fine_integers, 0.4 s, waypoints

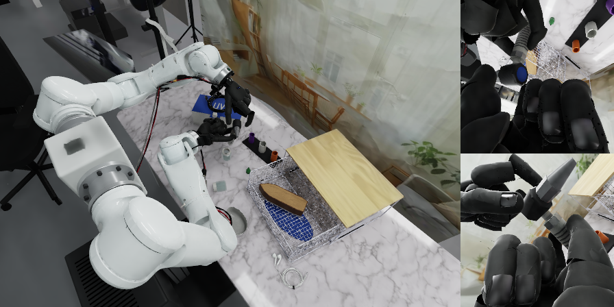R 437 57 259, 70 -66 -28, -69 -72 0, 18, tips 6 -126 192, 19 -146 185, 11 -119 114, 15 -111 103, 21 -115 96. L 448 52 312, -48 -33 -81, 77 -61 -20, 49, tips -42 126 204, -31 178 203, -11 118 119, -7 114 105, 2 117 92. Camera 42 -428 964, 37 47 -80, 79 -61 0
43672,5694,25859,20501,-8228,15446,1764,633,-12631,19165,1930,-14604,18488,1060,-11912,11354,1475,-11093,10283,2075,-11468,9610,44764,5177,31239,25887,13462,-9311,4885,-4196,12633,20387,-3118,17817,20348,-1118,11804,11893,-719,11440,10523,190,11728,9204

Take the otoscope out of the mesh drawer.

43678,5691,25856,20499,-8216,15457,0,629,-12628,19167,1928,-14613,18496,1059,-11912,11353,1469,-11096,10278,2074,-11468,9608,44246,4865,30372,25924,13444,-9323,4777,-4233,12589,20403,-3147,17853,20352,-1118,11804,11892,-719,11440,10522,188,11730,9201
